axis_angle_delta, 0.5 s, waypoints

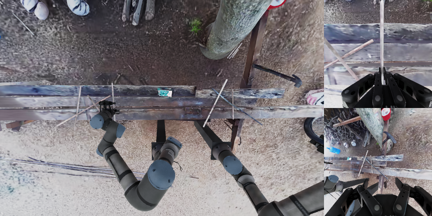R 288 -575 400, 32 38 -87, 12 -93 -36, 88. L 369 607 42, 0 0 -100, 0 -100 0, 10. Camera 618 251 1147, -21 -1 -98, -1 -100 1

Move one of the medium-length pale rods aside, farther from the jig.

right position: 0.0 0.0 0.0; rotation: -0.72 -0.46 0.51 0.1
left position: 0.0 -0.1 -2.4; rotation: -0.83 0.41 -0.39 0.1; gripper: 0.0
